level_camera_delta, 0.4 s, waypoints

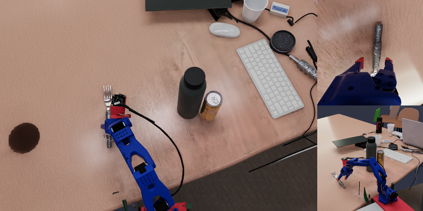R -160 941 273, -20 92 32, -98 -19 -8, 42. Camera 976, -2 94 34, 100 2 0

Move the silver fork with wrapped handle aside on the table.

R481523494498499501491
